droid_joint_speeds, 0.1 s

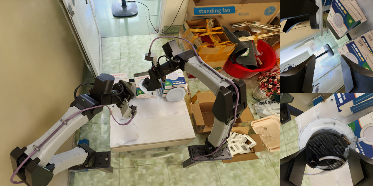R joints 26 106 95 -50 -49 -23, 320 -23 209, -4 82 -57, 87 -25 -42, 75. L joints -36 64 57 -31 17 102, 275 89 250, 43 -68 -59, -33 49 -80, 49. Camera -131 41 896, 51 -1 -86, -6 -100 -2

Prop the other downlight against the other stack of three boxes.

[0.01, -0.01, -0.01, 0.00, 0.03, -0.02, 0.61, -0.12, 0.03, 0.02, 0.00, -0.07, -0.02, 0.45]
